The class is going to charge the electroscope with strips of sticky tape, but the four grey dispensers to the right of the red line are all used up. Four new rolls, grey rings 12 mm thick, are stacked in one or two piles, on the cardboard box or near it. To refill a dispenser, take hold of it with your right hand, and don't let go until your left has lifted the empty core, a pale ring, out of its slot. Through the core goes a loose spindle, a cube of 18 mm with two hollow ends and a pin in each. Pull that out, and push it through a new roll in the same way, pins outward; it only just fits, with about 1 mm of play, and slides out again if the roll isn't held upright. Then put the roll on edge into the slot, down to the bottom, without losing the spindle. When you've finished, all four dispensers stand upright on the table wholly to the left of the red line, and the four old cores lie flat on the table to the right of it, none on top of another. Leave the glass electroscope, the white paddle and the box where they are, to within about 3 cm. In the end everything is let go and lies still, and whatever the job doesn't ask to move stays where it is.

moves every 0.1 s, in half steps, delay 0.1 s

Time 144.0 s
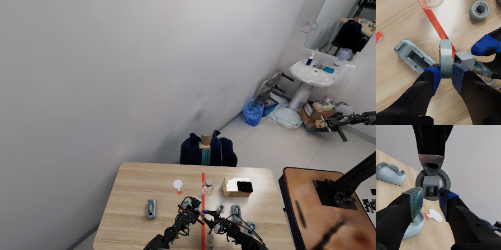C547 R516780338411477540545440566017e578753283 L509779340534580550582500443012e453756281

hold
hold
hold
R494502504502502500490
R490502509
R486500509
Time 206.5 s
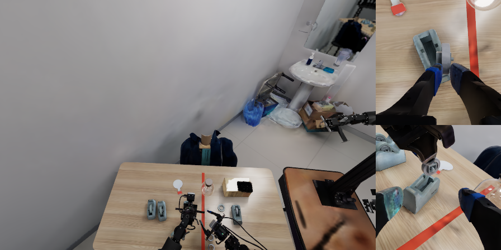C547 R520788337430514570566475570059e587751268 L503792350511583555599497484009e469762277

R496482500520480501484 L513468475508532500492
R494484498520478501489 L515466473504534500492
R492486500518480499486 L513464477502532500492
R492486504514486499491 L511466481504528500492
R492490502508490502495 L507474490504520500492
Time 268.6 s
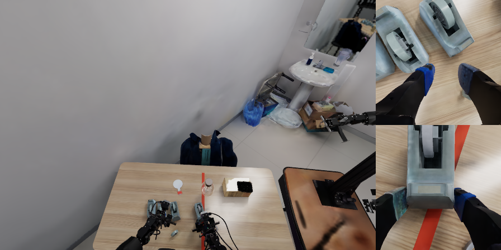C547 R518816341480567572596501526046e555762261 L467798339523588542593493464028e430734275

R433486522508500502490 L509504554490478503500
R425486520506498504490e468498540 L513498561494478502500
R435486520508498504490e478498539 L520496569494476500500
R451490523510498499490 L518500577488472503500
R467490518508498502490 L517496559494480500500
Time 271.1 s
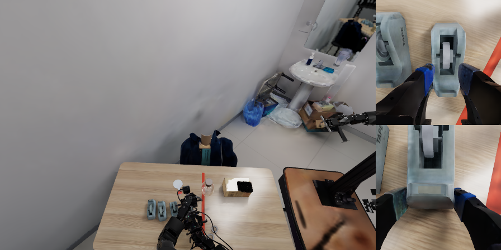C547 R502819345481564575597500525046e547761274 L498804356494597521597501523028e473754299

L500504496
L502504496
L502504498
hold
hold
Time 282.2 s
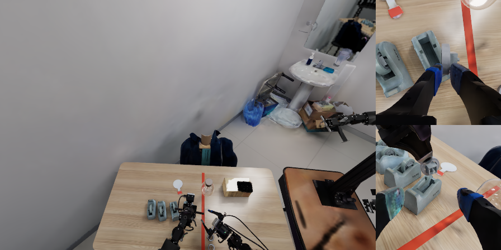C547 R521787338427513567565482574057e587751267 L503791349515582555598496480009e468762276

R496486498514486503487 L511474479504526502492
R494486496514486503491 L513474477502526500492
R494486498514488501488 L513474479502526500492
R494486498512488501492 L513472481502526502492
R496490498508492502495 L505482488502516502492
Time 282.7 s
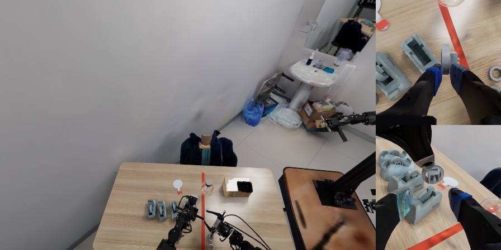C547 R520783337420503560557474578038e587750269 L506785344527581552591496459009e463761276

R494494502506494502500 L506482492502512502492
R490496503504494502500 L507482490502514500492e475490513
R490496503 L508484494502512500492e475490515
R488498505 L502488498504510502492
R486500507 L504486496502510502492
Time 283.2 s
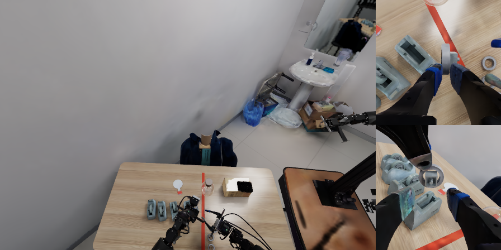C547 R519782338418500557554471579035e587751271 L508782342533581549586496449009e459759277

R486500505 L504490494502508502492
R486500505 L502492498502506502492
R486504507 L502494496e483492511
R488502507 L502494498500504500492e481490511
R492502504 L498496500
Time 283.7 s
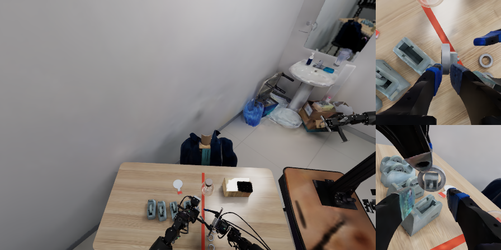C547 R516782339417499556554471579035e585752272 L509780341535581547583496445009e457758279

R492502502 L498498502
R494502500
R496502498 L500498500
hold
hold
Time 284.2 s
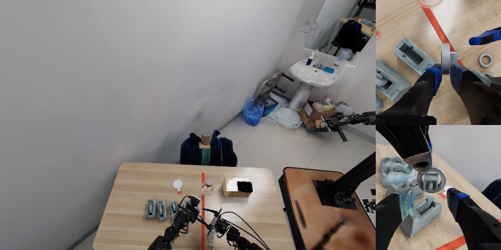C547 R515782340417499556554471579035e584752273 L509780341535581547583496444009e456758279

hold
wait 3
R494500504494500500500
R490502509488500499500
R490498509490502501500
R488494509
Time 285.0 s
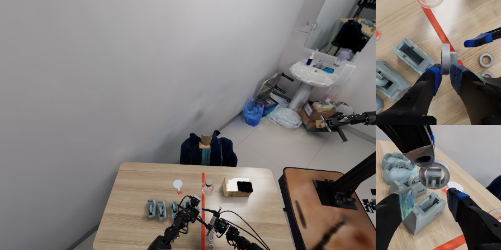C547 R514784340417504556553474581035e584752274 L509779341535580548583496444009e456757279

R488496507496500502500
R492496506
R496496506
R496496506
R498498504500502500473
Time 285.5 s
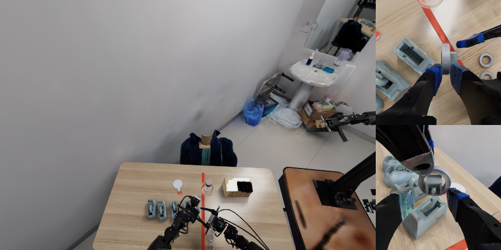C547 R512783341417504556553477581035e583753274 L509779341535580548583496444009e456757279

R500498504500502500473
R500498502500500500485
R500500500500500500492
R500498502500500500492
R500498500500500502492
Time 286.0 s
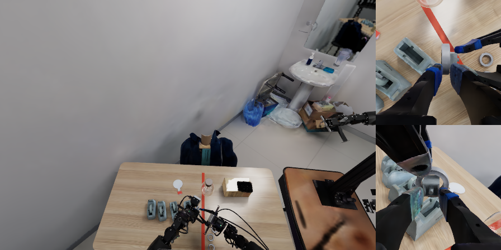C547 R512783342417505556554477581017e583753274 L509780341535581547583497444009e456757280

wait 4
R504500498
R508500496
R516500491
R521498487502500500490
R535494488510504497490
R550488491516508497490 Le486492509
R566482498526510495490 L498508496494500496492e482490507
R574480502530512492490 L492514492490500495492
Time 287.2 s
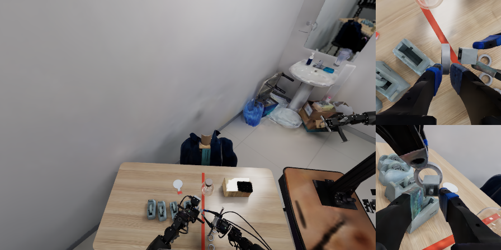C547 R519781340419500559556470577016e586751272 L509779340537580547583495444009e455757280

R550488503520510495490 L492512496492498496492
R552492503520510495490 L489518491484496493492
R564484502528512494490 L489528481471498486492
R550490503518510495490 L485524487477496489492
R554492503518510493490 L483528487477494489492e480490497
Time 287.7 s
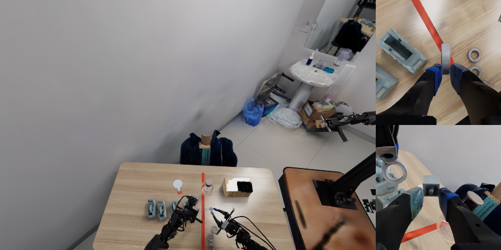C547 R533776341424490565561453564016e590748269 L508782338544582537582481446009e453756280

R564482502528512492490 L489532477471496484492e480490495
R558486503524512493490 L481540477467496484492
R546494503516508493490 L487538477465496482492
R522496501508504498490 L510542471469494486492
R510500501 L538544468475496489492
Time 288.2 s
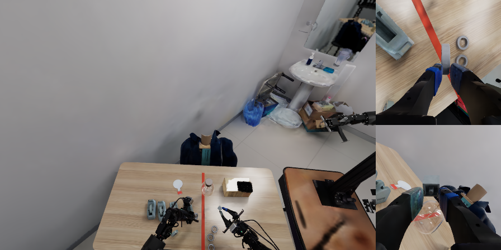C547 R544773341428482568563442552016e592746267 L506789334555582518579457456009e451755279

R504498500 L544534470481498489492
L550532467485498491492e518510497
L554534467486498493492e522510497
L566540458483500491492
L545526474488500493492
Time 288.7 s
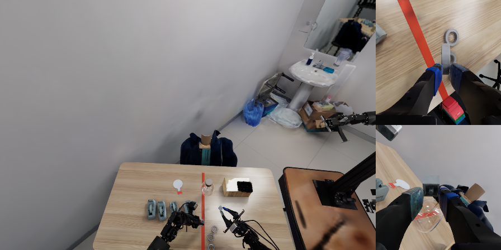C547 R545774341429482568563441551016e592746267 L517797328560579509576446463009e456758278

L545526472488500495492
L552530469488498493492
L566536460483498491492
L544526470488500495492
L545526472490500495492
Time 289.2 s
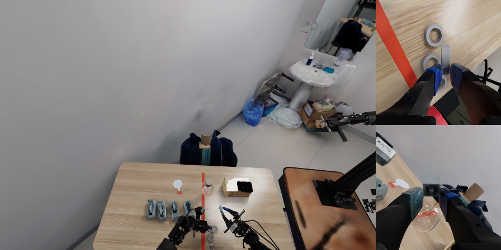C547 R545774341429482568563441550016e593746267 L529804322565576502573439469009e464761277

L553530471488498493492
L564536458483500491492
L545524472490500495492
L537526474490500497492
L539536476490500495492
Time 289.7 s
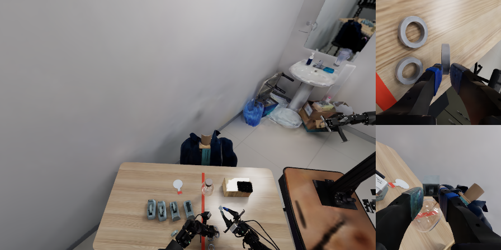C547 R545773341429482568563441550016e593746267 L539810316568573497570433475009e471762276

L529536478492502496492
L516528491
L504514500e495498516
L502508500e491498515
L498506498500500502519
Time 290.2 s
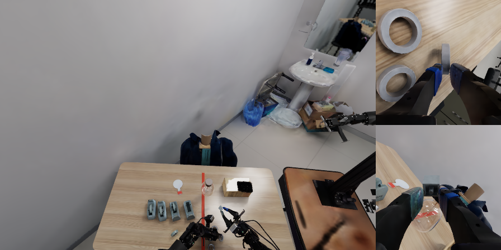C547 R545773341429482568563441550016e593746267 L545816313571570494568430477009e475762277

L494508502500498502519
L496504498500500502514
L496504496
L498504496
L498504496
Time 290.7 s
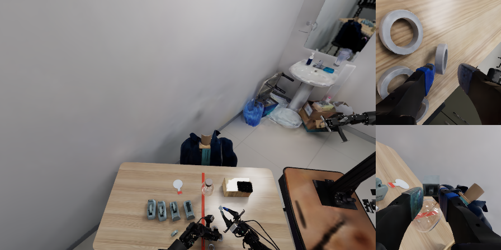C547 R545773341429482568563441550017e593746267 L544816314570571495568431477026e474762278

L498502498
hold
hold
L494498500
L488496501
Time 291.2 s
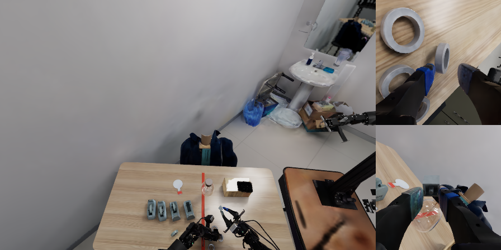C547 R545773341429482568563441550017e593746267 L544817313570571495569431477026e473762278

L474488501
L464482502
L454476505510502503500
L452470505518506505500
L450466503526510507500
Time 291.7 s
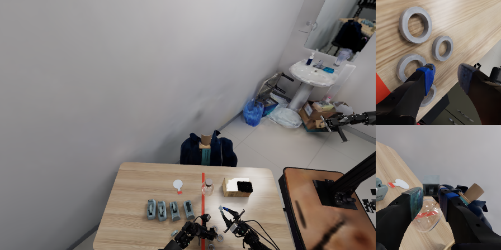C547 R545773341429482568563441550017e593746267 L537812314569572497569433472026e467761276

L448464503531512510500
L442466503533512510500
L438468501533512510500
L428480498529512510500
L422488500525510509500
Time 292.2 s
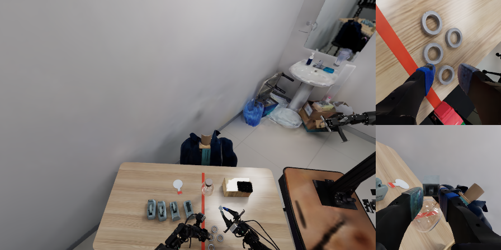C547 R545773341429482568563441550017e593746267 L524804315564576510569449449026e454757272

L428496502520506507500
L426498500518506507500
L424498498521508509500
L418500500521508509500
L418500498519508509500
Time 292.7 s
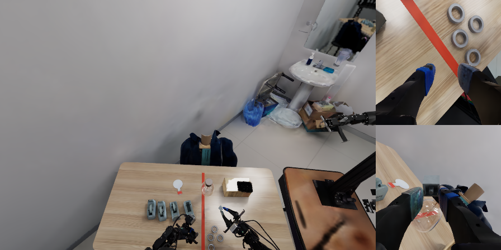C547 R545773341429482568563441550017e593746267 L507802317561576521568463436026e441749267

L416502499519508509500
L420500496519508509500
L418506496519508511500
L416510495521508511500
L421512492519508509500
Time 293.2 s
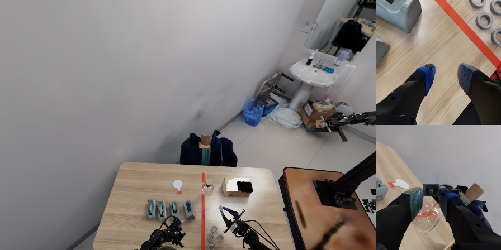C547 R545773341429482568563441550017e593746267 L489801318559574532564481426026e431737264

L435522488515508509500
L451528489510506507500
L463526490508504506500
L471520492508502504500
L475516491506502502500
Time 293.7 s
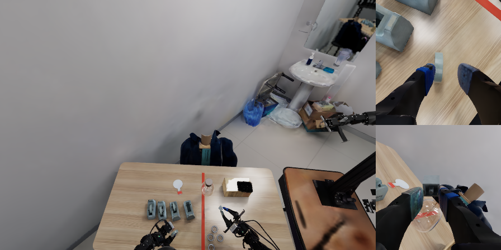C547 R545773341429482568563441550017e593746267 L476806317557572539561495421026e429731262

L484514493
L488514493502502502500
L492512494
L490512495504500502500
L492512494504500502500
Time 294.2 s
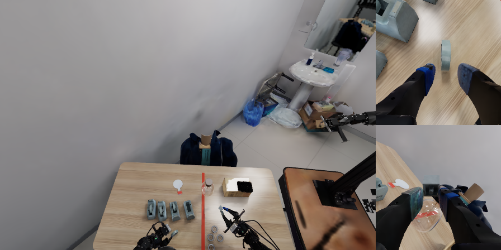C547 R545773341429482568563441550017e593746267 L472808316556572541560499420026e429731262

L492512494504502500500
L496510494
L500506496
L504502498
L504500500
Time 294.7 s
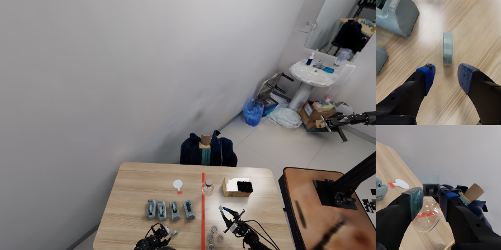C547 R545773341429482568563441550017e593746267 L470810315556571542559502419026e429732262

hold
hold
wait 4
L504508502
L510514501
L508512500
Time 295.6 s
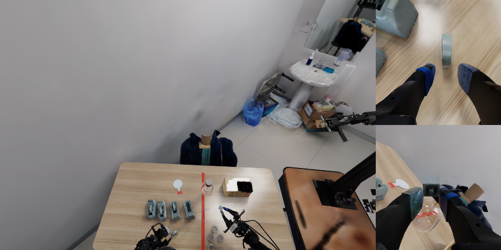C547 R545773341429482568563441550017e593746267 L471811315557571542559501419026e430733262

L508510504
L506510506
L510512507
L506508506
L506508506
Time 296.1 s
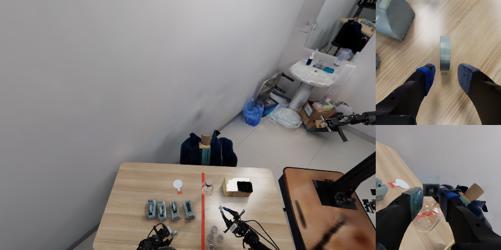C547 R545773341429482568563441550017e593746267 L473814316557571542559501419026e431736262

L506510506
L506508504
L502504502498498500474
L500502500498498502474
L500500500500500500487
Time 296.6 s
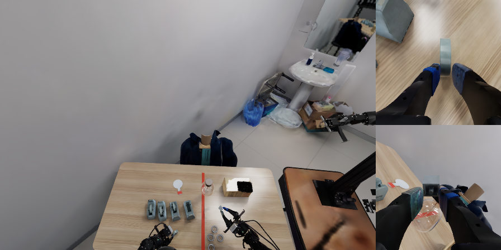C547 R545773341429482568563441550017e593746267 L474815317556571542559501419013e433738262

L498502498500500500490
L498500498500500500490
L500500498500500500490
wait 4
R492504498502496500490 L498486502
R484506495502492500490 L500474502
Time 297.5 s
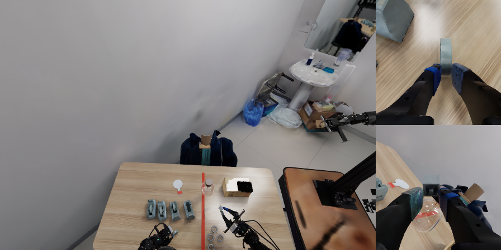C547 R545773341429482568563441550017e592746267 L475815317557571542559501419011e432738262

R470512494502486500490 L511452509500496502490
R453514491502482504490 L517438515498494504490
R464512494500486504490 L519450511
R464512492500486502490 L527460517498494502490
R455514490502482502490 L537462526496488504490
